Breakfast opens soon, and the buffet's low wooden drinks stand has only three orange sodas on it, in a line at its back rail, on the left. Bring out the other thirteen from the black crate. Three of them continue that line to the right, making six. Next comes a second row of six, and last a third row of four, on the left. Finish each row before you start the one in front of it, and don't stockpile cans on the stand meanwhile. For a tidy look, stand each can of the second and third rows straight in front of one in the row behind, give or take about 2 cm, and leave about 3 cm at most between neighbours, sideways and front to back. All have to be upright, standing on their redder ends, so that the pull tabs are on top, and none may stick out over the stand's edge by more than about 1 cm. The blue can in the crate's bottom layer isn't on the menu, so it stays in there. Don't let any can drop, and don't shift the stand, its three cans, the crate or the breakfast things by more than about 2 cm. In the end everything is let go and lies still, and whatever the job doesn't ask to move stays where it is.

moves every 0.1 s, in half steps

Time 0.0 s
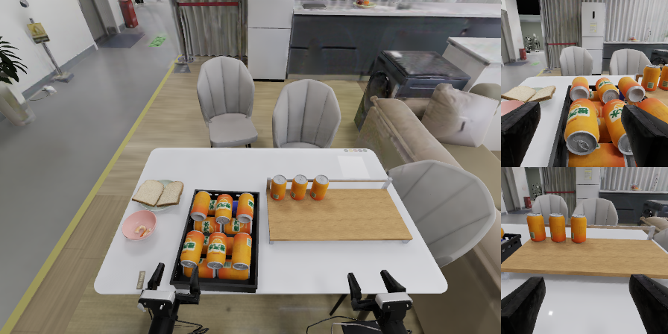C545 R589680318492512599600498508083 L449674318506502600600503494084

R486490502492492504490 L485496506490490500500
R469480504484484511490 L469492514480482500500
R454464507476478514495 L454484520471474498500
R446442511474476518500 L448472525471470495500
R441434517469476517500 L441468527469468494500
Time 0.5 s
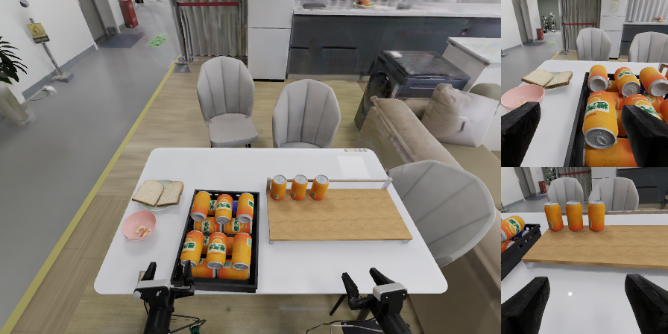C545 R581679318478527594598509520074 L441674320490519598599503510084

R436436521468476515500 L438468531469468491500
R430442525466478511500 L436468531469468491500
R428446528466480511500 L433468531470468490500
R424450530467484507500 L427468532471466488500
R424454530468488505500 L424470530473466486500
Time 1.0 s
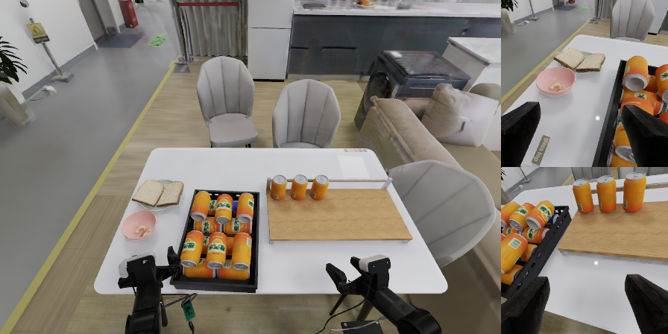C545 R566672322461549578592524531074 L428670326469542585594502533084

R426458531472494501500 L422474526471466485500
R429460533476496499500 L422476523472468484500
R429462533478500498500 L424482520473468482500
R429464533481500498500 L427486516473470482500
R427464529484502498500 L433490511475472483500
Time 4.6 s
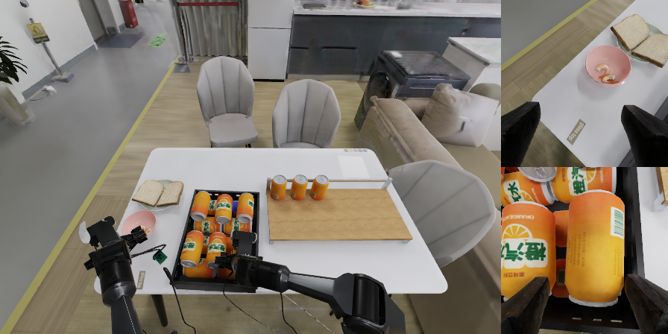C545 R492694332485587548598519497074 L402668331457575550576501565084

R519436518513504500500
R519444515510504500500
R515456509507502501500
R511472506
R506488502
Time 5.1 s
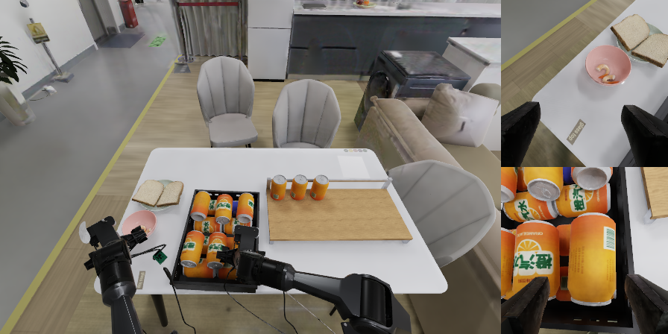C545 R494687334486584552598519496074 L402668331457575550576501565084

R503496502
R502500501
hold
hold
R503510522498504499500
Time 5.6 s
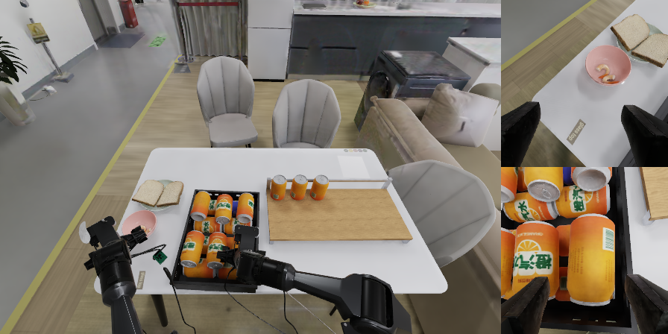C545 R494687334486584552598519497074 L402668331457575550576501565084

R506518548497508498500
R507530556496508495500
R510546553493508492500
R504548531493504492500
R501544516493502492500
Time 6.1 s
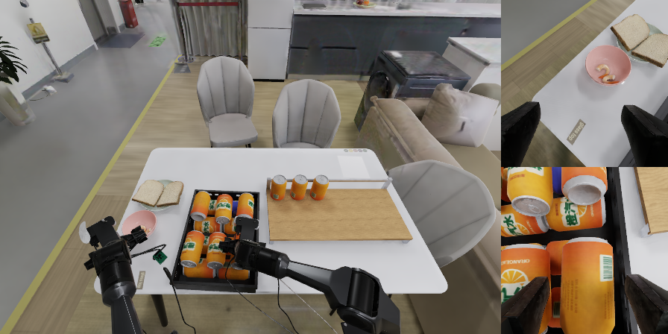C545 R495692343491585552599515493074 L402668331457575550576501565084

R497538508494502495500
R496534505494502495500
R496532505495502496500
R499530504495502496500
R500528503495502496500
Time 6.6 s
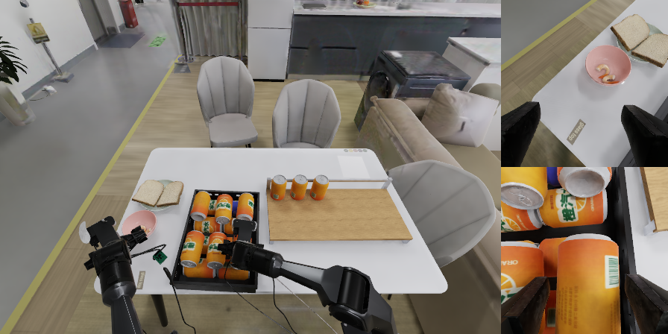C545 R494697344494586550599511493074 L402668331457575550576501565084

R501524506
R499522504
R499520502497502498500
R499516502
R499512502
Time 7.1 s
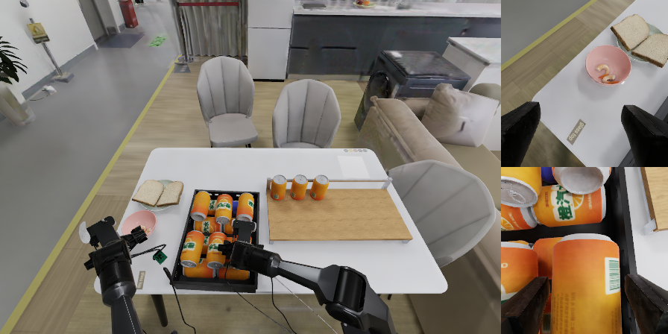C545 R494699345496587549599509492074 L402668331457575550576501565084

R497510500
R497508500
R497508500
R497508500497500500460
R496506499499500502460
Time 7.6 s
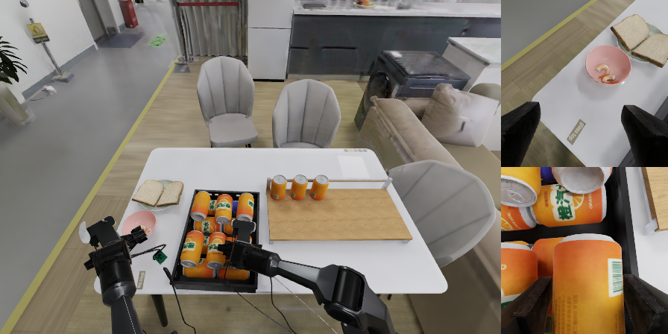C545 R494700345496587549599509492065 L402668331457575550576501565084

R498504499499500502460
R498504499499500502460
R500504500499500502460
R500488500500500503490
R500472500502500507490
R503454500504500511490
R503436500506500515490
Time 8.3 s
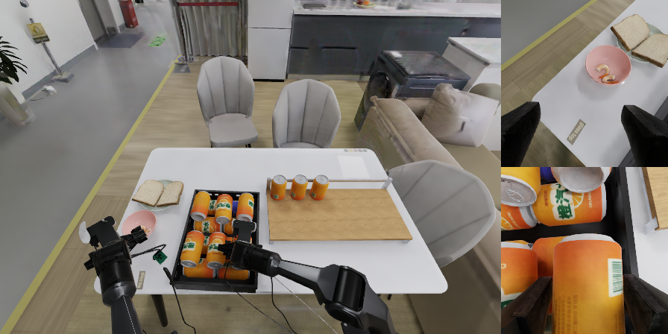C545 R495700344495587548599510491066 L402668331457575550576501565084

R504416501509500517490
R504398505512500520490
R504394505514500521490
R505398506514500521490
R504422505511500516490
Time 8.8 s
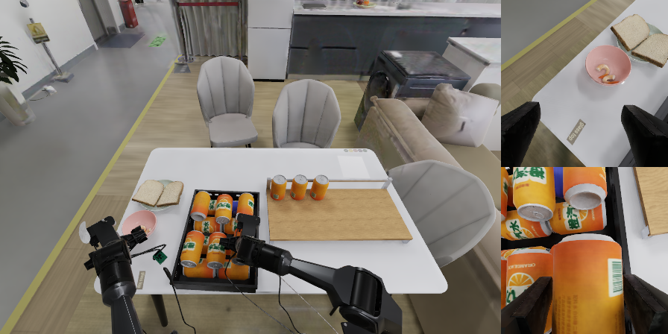C545 R495687344488585552598519492066 L402668331457575550576501565084

R502444504509500512490
R501460506507500508490
R501464506507500508490
R501464506507500508490
R501464506507500508490
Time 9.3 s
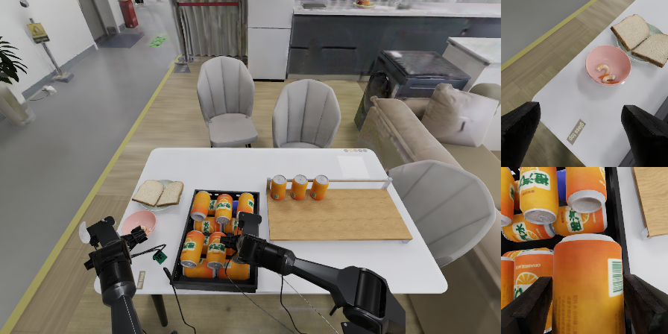C545 R495685344486584552597521492066 L402668331457575550576501565084

R499468507506500505490
R498478506505500504490
R498486506
R499490504
R498492503
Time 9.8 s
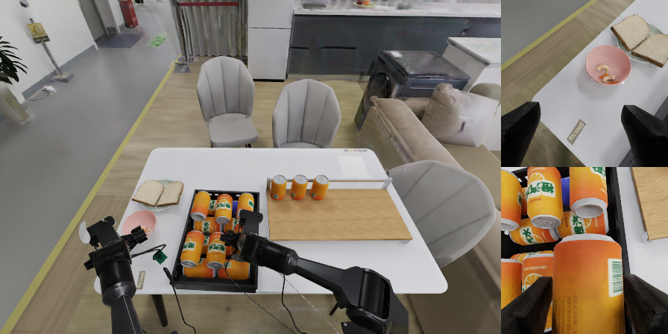C545 R495682345485583554597523492066 L402668331457575550576501565084

R499494502
hold
hold
hold
R520498513498506503490
R540496526492514507490
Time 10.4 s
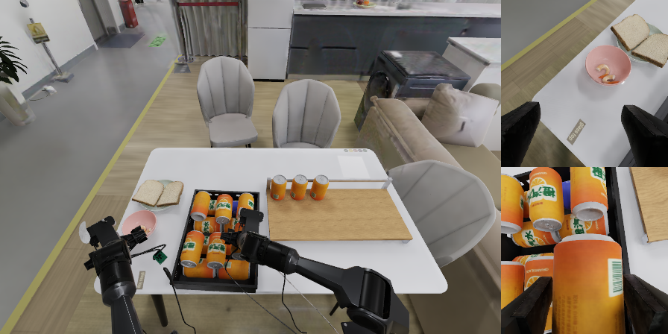C545 R496681346484583554596525490066 L402668331457575550576501565084

R559496538489522511490
R567500541485526513490
R569502538483526515490
R567504534484526518490
R565504533482526519490
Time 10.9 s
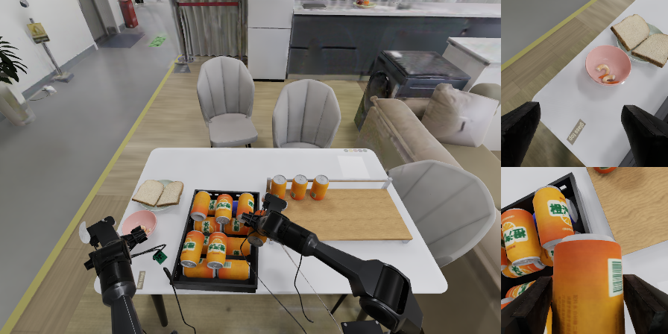C545 R512678356488585550590531470066 L402668331457575550576501565084

R564504532483528522490
R561504532484528523490
R560504531485528526490
R558504533486530527490
R555504533485530529490
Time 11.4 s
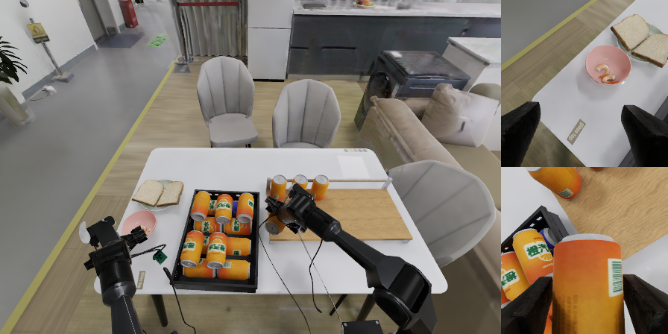C545 R528675363487588546576539447066 L402668331457575550576501565084

R554504534485532532490
R554504534487532533490
R550504536487534536490
R549504538488534539490
R545504543489536540490
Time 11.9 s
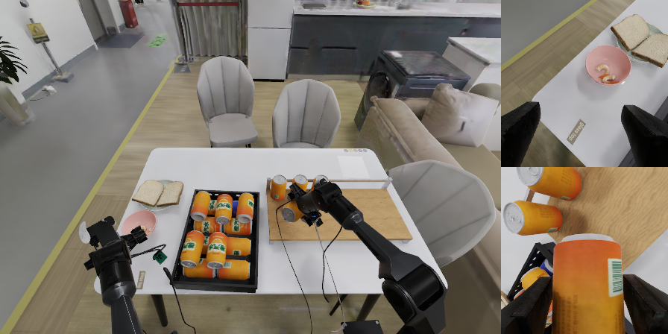C545 R544674371483589543552545428066 L402668331457575550576501565084

R544502544491536541490
R542502547491536544490
R539500551493536545490
R535498553494536546490
R534498557496536548490
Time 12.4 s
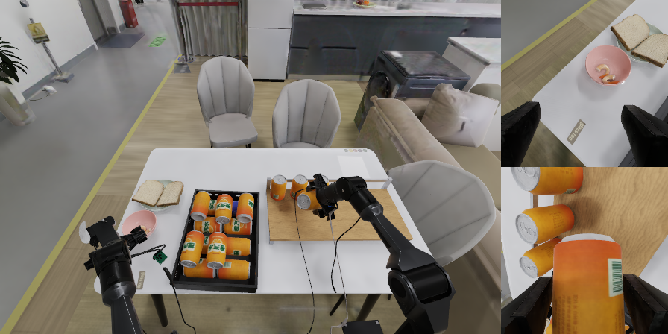C545 R558673379476587544522549415066 L402668331457575550576501565084

R534498554498536549490
R536496551499536550490
R536492545499536550490
R537490541498536552490
R535492537500536553490
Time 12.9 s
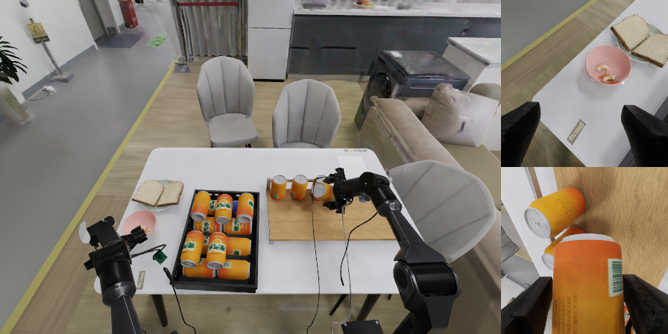C545 R571671386469581549489548413066 L402668331457575550576501565084

R534492534498536554490
R533494533500536556490
R530494533500536556490
R529496538499534557490
R528498542499534560490
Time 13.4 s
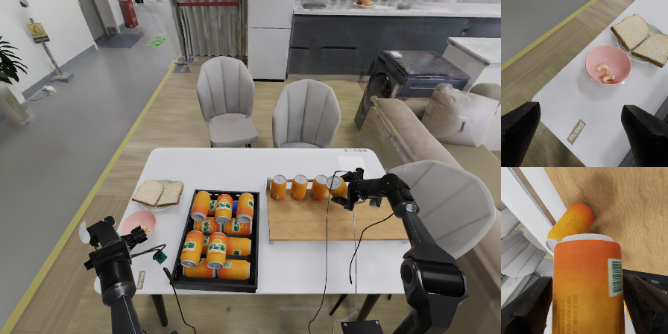C545 R582670390461573556460541418066 L402668331457575550576501565084

R529506550499536560490
R530510553498536562490
R531516562499534563490
R533518566499534563490
R532522570501532561490
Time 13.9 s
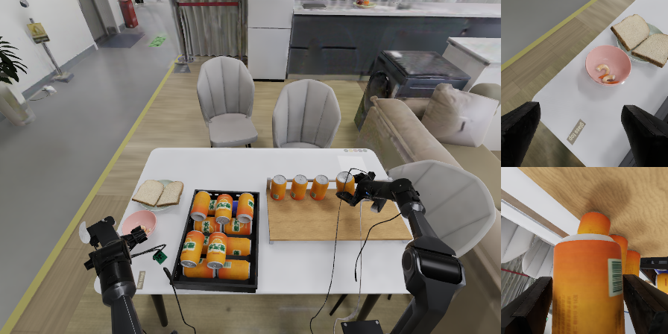C545 R592676398455564562434523428066 L402668331457575550576501565084

R529522573503532558490
R520524572505528552490
R512528570508524549490
R499530563508518542490
R491526554507514536490
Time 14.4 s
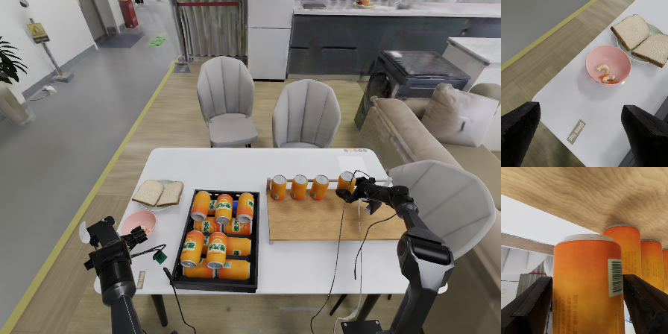C545 R598689409454557568421509439066 L402668331457575550576501565084

R487512543508512532490
R481502534508508529490
R476494527509506527490
R472490524509504525490
R471488521509504525490
